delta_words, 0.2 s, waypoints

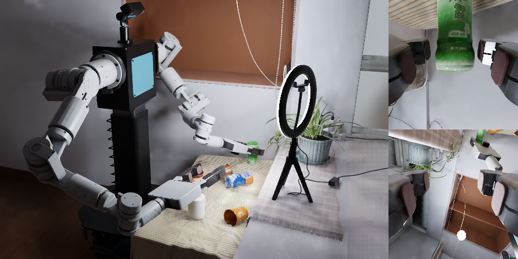R 65 700 1459, 62 -7 78, -77 17 62, 101. L 324 865 2054, 67 38 63, -67 -4 74, 102. Camera 943, 0 34 94, 100 0 0

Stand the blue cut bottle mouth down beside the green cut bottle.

R right 1 up 2 near 1 tipaway 0 L left 1 up 17 tipaway 0 close 1
